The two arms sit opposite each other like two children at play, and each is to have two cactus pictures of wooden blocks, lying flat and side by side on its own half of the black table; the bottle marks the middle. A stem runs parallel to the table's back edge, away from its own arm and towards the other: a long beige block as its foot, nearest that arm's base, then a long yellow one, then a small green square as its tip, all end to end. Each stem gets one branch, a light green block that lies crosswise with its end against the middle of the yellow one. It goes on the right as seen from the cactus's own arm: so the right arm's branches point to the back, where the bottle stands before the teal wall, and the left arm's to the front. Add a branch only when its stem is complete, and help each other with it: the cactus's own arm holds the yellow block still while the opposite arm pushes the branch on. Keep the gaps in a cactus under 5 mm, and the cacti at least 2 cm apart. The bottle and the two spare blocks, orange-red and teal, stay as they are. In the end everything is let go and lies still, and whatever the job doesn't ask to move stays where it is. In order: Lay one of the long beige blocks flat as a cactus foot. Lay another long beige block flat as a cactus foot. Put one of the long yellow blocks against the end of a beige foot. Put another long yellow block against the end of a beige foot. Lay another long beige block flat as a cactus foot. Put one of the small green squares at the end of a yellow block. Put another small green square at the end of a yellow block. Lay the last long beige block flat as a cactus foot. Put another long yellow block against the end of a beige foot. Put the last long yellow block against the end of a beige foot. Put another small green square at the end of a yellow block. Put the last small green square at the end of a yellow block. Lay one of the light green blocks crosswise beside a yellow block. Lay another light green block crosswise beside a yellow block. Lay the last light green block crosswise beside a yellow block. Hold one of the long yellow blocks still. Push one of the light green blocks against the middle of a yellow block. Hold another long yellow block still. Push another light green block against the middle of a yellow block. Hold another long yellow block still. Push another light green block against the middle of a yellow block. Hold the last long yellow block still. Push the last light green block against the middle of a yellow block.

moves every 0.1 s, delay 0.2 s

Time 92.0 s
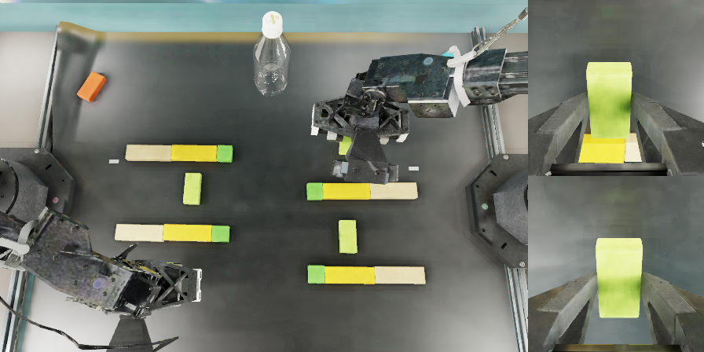C574 R538665312502600500400502508027 L459663251500600500400500501027

R498499488500495502490 L515504507
R499502494500497501490 L510505502
R499505498 L506507500
R499507498 L505508499
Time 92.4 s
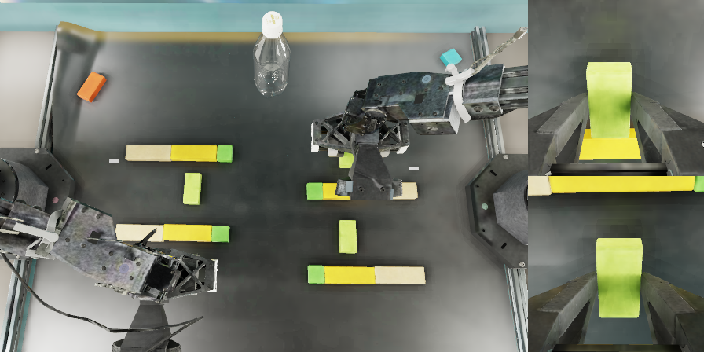C574 R537666308501600500400501503027 L463666254500600500400500503027

R500509497 L504508499
R501509498 L503507501
R501509498 L502508500
R501509497 L501509501
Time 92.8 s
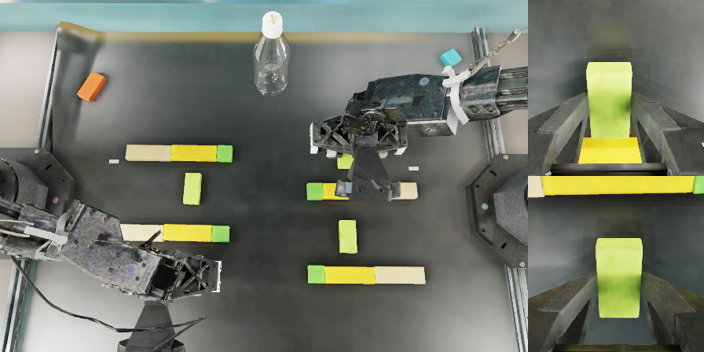C574 R537669308500600501400500503027 L464668254501600500400501503027

R501508497 L500508501
R501505498 L500505501
R501503497 L500503501
R501502497 L500502501
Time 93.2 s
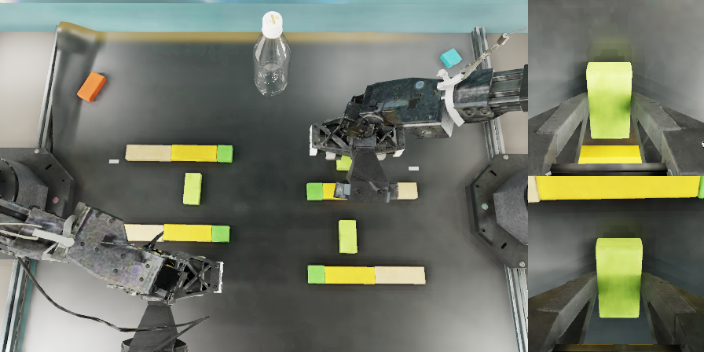C574 R537670308500600501400500503027 L465670254501600500400501503027

R501502497 L500502502
R501502497 L499502501
R500501498 L500501502
R501501498
hold
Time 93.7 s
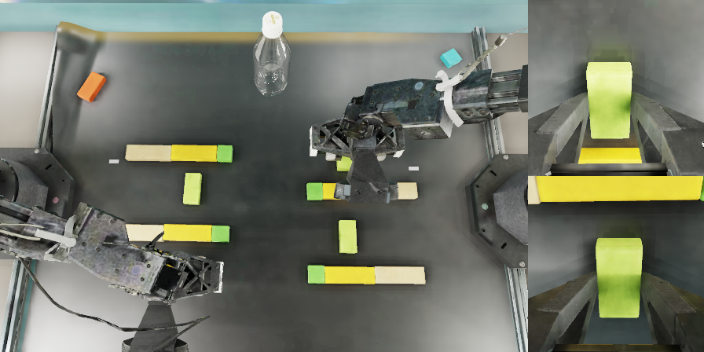C574 R537671308500600501400500502027 L464670254501600499400501503027

hold
hold
hold
R500500499500500500517 L500499500500501500517
R500499500500500501516 L501499500500501500517
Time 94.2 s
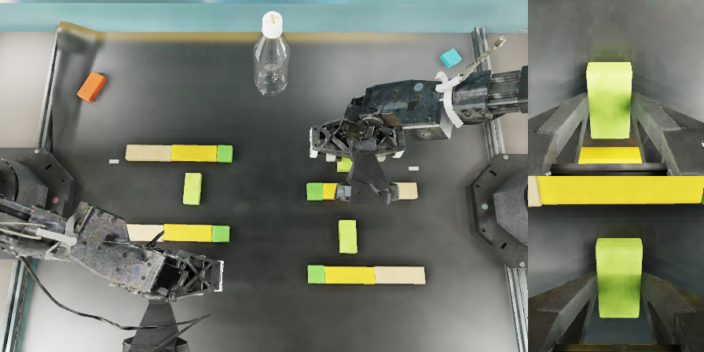C574 R537671308501600501400501502027 L464670254501600499400501503027

R499490500500500501511 L500491500500500500513
R500482501 L500484500
R498477494500505501500 L508476507498495500500
R497476487499510502500 L516470514497491499500
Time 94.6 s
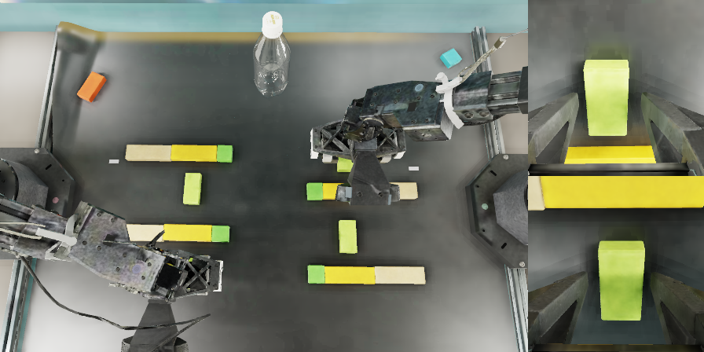C574 R538670307502600500400502501042 L463670255499600500400499504043

R495480479499514503500 L525475524496487499500
R496485474498515503500 L529481529495486500500
R499489472498514502500 L530486529494487500500
R501492471498515501500 L531492529494486500500
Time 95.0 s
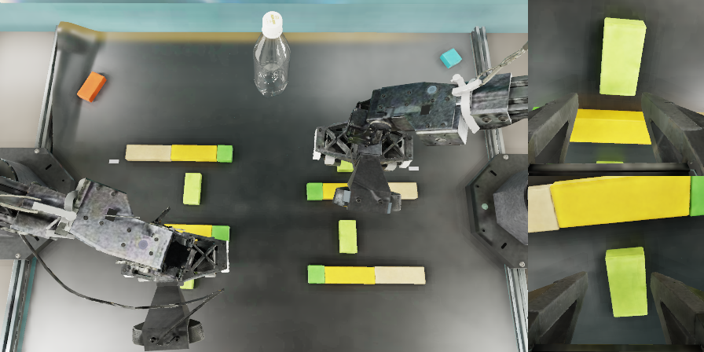C574 R538664299501600498402501518042 L470662264498600495401497488043

R501494471498516502500 L532495527494486500500
R501496474498514502500 L528496523495487500500
R500496474497515502500 L530496523495487500500
R500495473497517502500 L533496522494485500500
